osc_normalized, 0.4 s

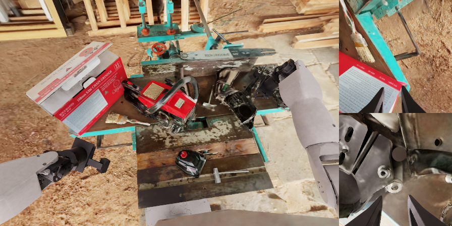R 603 -463 68, 14 15 -98, 71 -71 -1, 32. L 390 328 154, 46 -9 -88, -76 48 -44, 21. Base. Head -8 61. Camera 168 54 788, 47 -6 -88, -13 -99 0

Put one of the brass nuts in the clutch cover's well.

[0.031, -0.006, -0.043, 0.000, -0.005, -0.016, 0.28, 0.000, 0.000, 0.000, 0.000, 0.000, 0.000, 0.51, 0.000, 0.000, 0.000, 0.000, 0.000]
